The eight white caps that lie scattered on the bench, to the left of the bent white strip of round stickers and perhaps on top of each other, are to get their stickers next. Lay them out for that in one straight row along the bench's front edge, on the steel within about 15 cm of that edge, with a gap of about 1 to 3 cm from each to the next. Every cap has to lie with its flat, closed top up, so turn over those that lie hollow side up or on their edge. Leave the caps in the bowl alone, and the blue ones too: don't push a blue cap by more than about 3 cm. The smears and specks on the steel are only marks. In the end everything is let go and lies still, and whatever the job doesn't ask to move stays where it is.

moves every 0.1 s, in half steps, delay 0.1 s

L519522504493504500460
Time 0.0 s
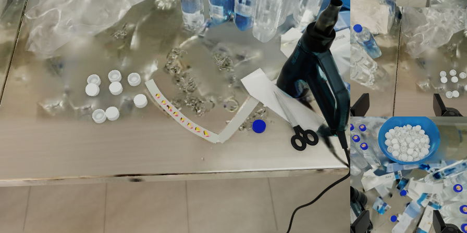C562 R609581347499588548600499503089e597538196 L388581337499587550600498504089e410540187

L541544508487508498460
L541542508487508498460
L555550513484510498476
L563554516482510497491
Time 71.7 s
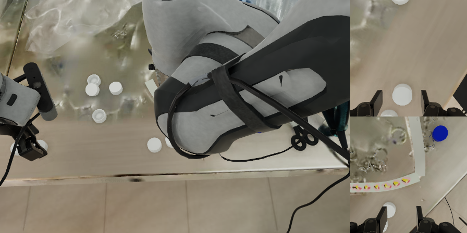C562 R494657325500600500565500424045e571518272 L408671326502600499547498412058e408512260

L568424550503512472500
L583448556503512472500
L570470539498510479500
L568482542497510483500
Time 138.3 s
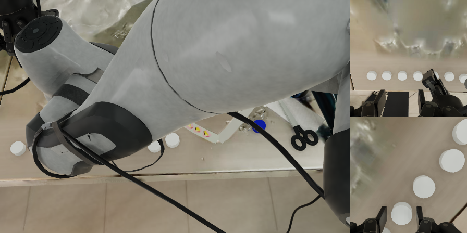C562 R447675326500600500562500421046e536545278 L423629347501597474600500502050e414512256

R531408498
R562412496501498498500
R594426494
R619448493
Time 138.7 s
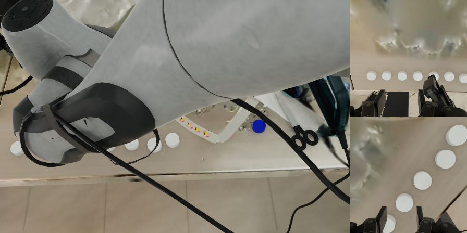C562 R447665326499600499562500421046e540540277 L423629347501597474600500502050e414512256

R603468491
R605476492504496498500
R604476494506496499500
R614476497507496500500
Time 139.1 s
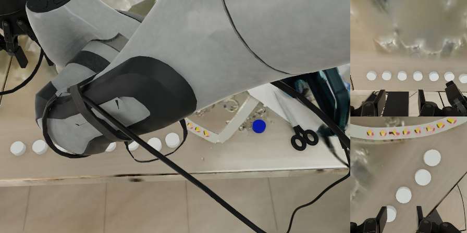C562 R459660325500600497562497422046e548532275 L423629347501597474600500502050e414512256

R594478500507496500500
R600474499507496500500
R603472499507494500500
R614472500507494500500
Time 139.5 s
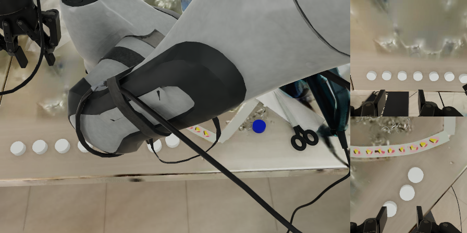C562 R470659324501600497562497422046e555526274 L423629347501597474600500502050e414512256

R594476500507496500500
R598474498506496502500
R601472497506494502500
R608474498507494500500
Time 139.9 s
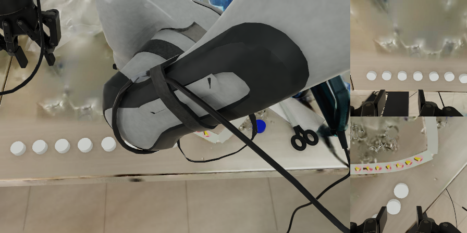C562 R482656324501600497563497422046e563521272 L423629347501597474600500502050e414512256

R593476499507496500500
R587476497508496503500
R575478496508496503500
R570482496506494502500
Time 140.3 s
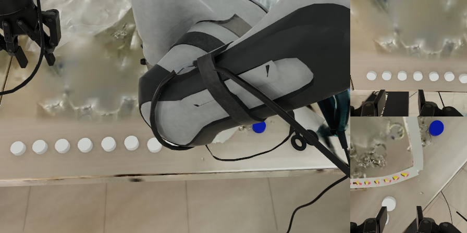C562 R492654324501600497563497423046e571517271 L423629347501597474600500502050e414512256

R564484497507494500500
R557484500507496500500
R549486501507496500500
R546486502506496502500
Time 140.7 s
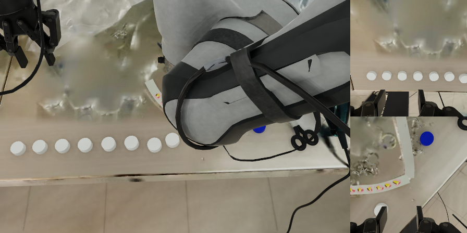C562 R499653323501600497564497423046e576515270 L423629347501597474600500502050e414512256

R543488502508496503500
R543488502509496502500
R543488502509496502500
R537488500507496500500
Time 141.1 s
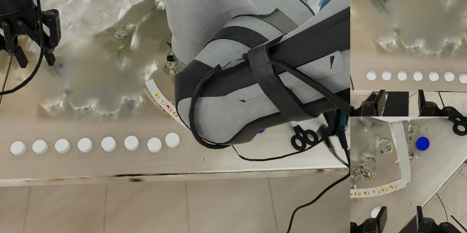C562 R502652323501600497565497424046e578515269 L423629347501597474600500502050e414512256

R529490501506498502500
R525490503506498502500
R523492502506498502500
R523492502506498502500
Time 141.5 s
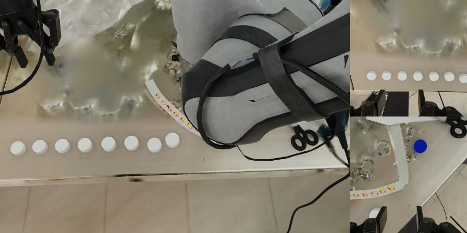C562 R503652323501600497565497424046e580514269 L423629347501597474600500502050e414512256

R522492501506498502500
R522492501506498502500
R520492503506498502500
R520492503506498502500
R520492503506498502500
R520492503506498502500
R520492503506498502500
R519492501506498502500
R516494499
R508496499
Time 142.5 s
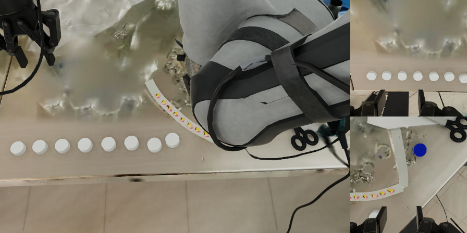C562 R505651324500600499566499424046e582514269 L423629347501597474600500502050e414512256

R503498500
hold
hold
hold
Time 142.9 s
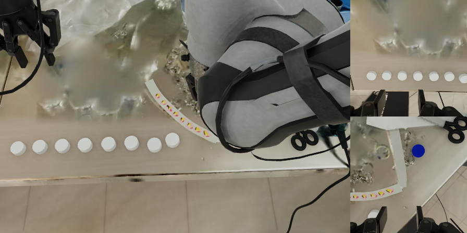C562 R506651323499600499566500425046e584513268 L423629347501597474600500502050e414512256

R476510502501506498506
R453520503501514498506
R427530498498522499506
R402540492497530498500
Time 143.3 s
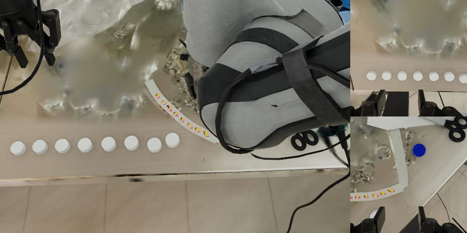C562 R505651324499600500563501423051e582514268 L423629347501597474600500502050e414512256

R385550488496534499500
R402546488493528500500
R402550492493526500500
R404550496493524500500
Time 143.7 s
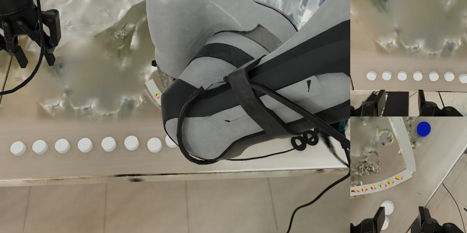C562 R494654323499600500553501415052e573516270 L423629347501597474600500502050e414512256

R402548498494524501500
R415542494494520501500
R426544496496514499500
R435544497496510499500
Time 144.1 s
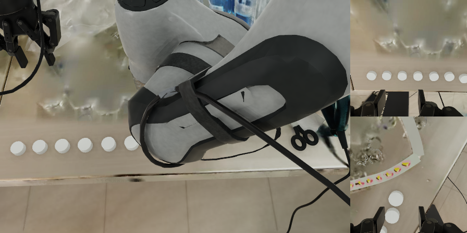C562 R484658324499600500545501411052e565520272 L423629347501597474600500502050e414512256

R442542497496510499500
R447540498496508499500
R451538496496508499500
R453534493496508499500
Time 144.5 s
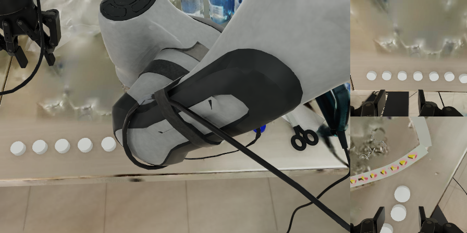C562 R479662325500600501543501410052e559523274 L423629347501597474600500502050e414512256

R457534491496508499500
R458532489496506499500
R461532489494506501500
R464530488494506501500
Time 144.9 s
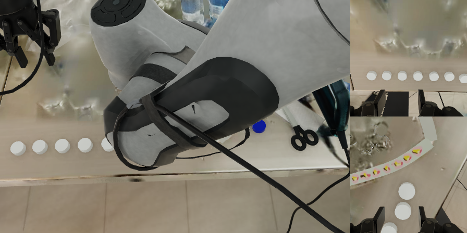C562 R476664326501600502542502409052e556525274 L423629347501597474600500502050e414512256

R469526488494506501500
R472522487494506501500
R473520485494506501500
R475520484494504501500
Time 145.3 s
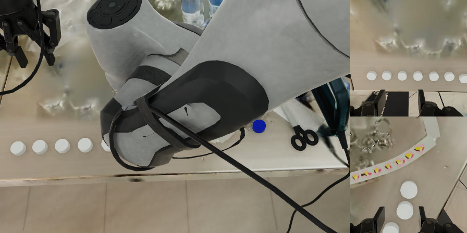C562 R475665327501600502542502409052e555526275 L423629347501597474600500502050e414512256

R475520484494504501500
R476520485494504501500
R476520485494504501500
R476520485494504501500
R476520485494504501500
R476520485494504501500
R479520487
R486516492
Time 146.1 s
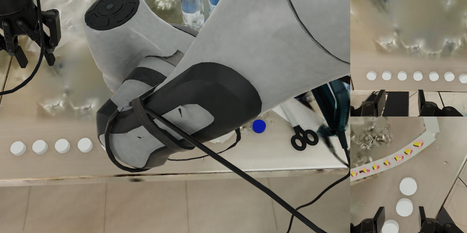C562 R474666325500600501540501409052e554527275 L423629347501597474600500502050e414512256

R494508495
hold
hold
R501496498
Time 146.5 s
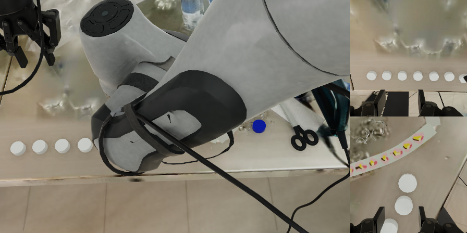C562 R472668325500600500540500408052e551529275 L423629347501597474600500502050e414512256

R501496498
R501496498
R501496498
R502496497
R502496497
R504498498
R504498498
R504498498
R504498498
R505508496
R505518496
R505520496
R505524496
R504524498
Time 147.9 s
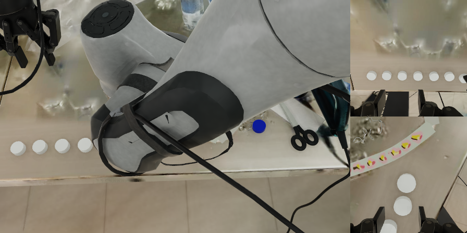C562 R472669324501600500539499408052e551529275 L423629347501597474600500502050e414512256

R502518501
R502518501
R500518503
R499516502
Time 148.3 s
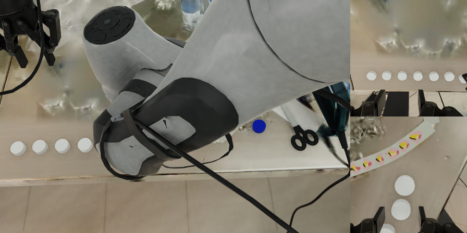C562 R473672324501600499539499408052e550530276 L423629347501597474600500502050e414512256

R499518502
R499520502
R500516503
R499512504
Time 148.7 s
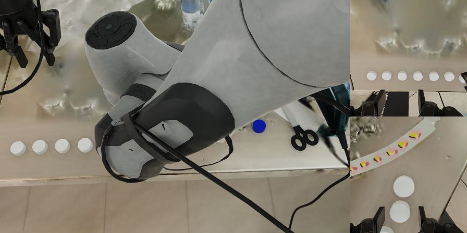C562 R473674324501600500539499408052e549531276 L423629347501597474600500502050e414512256

R499508504
R499504504
R499504504
R499504504
R499504504
R499504504
R499504504
R500504503
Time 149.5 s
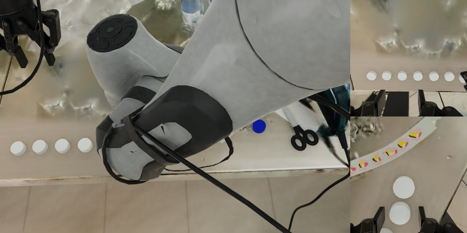C562 R473674324501600500539499408052e548532276 L423629347501597474600500502050e414512256

hold
hold
hold
hold
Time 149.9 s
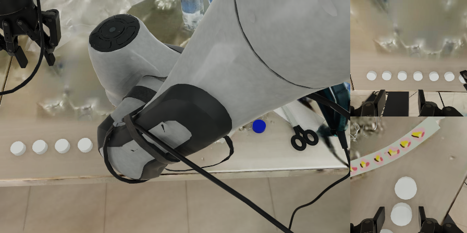C562 R472675325500600500540500408052e548532276 L423629347501597474600500502050e414512256

hold
hold
R501498498500500500460
R501498498500500500460
R502496501501504498460
